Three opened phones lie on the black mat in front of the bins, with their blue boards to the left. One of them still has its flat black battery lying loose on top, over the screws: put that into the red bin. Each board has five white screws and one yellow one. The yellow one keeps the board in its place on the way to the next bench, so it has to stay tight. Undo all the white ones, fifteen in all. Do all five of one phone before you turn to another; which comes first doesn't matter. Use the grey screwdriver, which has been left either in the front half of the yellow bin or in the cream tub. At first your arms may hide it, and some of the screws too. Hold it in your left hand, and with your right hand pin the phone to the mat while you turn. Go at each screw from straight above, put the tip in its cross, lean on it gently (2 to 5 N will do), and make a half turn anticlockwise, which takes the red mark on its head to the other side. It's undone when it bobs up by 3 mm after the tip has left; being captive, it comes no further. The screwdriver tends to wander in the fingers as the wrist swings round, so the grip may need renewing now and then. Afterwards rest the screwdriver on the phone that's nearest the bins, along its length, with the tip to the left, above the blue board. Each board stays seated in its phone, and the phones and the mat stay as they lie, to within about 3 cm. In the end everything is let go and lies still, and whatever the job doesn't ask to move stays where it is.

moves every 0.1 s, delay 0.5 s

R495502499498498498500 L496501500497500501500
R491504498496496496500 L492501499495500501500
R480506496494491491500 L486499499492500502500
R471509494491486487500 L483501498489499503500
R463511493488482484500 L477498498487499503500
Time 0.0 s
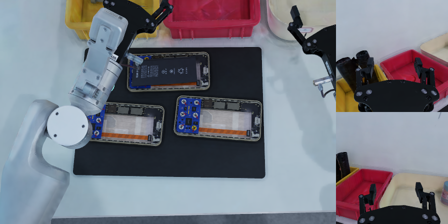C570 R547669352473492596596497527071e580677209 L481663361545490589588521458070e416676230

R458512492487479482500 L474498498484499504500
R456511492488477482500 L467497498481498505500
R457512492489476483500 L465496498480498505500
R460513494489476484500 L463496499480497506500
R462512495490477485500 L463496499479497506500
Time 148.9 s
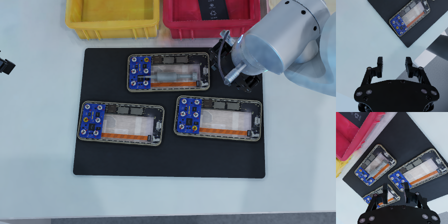C570 R510685329478595523566532432028e576576273 L426659326534594499570474433039e388584251

done
